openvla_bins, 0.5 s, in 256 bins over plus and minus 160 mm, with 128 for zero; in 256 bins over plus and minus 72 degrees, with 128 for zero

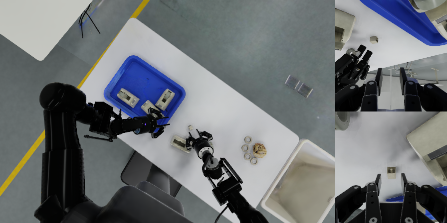R 138 113 953, -19 -43 88, -92 39 -1, 39. L -6 46 858, 76 -8 65, -14 -99 4, 30. Camera 1003, 0 -3 -100

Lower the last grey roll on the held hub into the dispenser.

129 128 128 128 128 128 115 128 128 128 128 128 128 85
